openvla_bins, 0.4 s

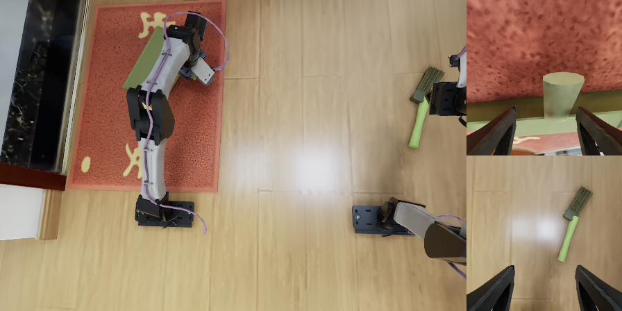R 478 -137 670, 13 -28 95, 99 -1 -13, 56. L -159 -311 1045, -18 2 98, -57 81 -12, 55. Camera 1001, -13 -19 -97

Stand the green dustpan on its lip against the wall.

128 128 128 128 128 128 156 128 128 127 129 128 129 160
